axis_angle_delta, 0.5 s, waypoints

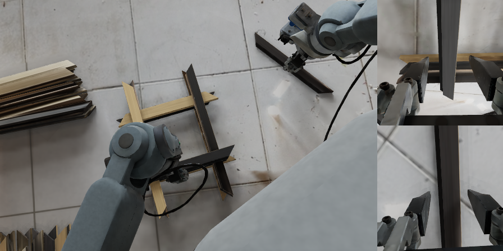R 317 -437 25, 17 4 -98, 23 -97 0, 45. L 257 -41 121, -9 -24 -97, 94 -34 0, 47. Camera 113 50 1188, 19 -14 -97, -60 -80 0

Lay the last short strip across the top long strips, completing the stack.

right position: -0.1 -0.1 -1.1; rotation: -0.41 0.91 -0.04 0.6; gripper: 0.1
left position: 0.0 0.0 0.0; rotation: -0.04 -0.77 0.63 0.1; gripper: 4.9
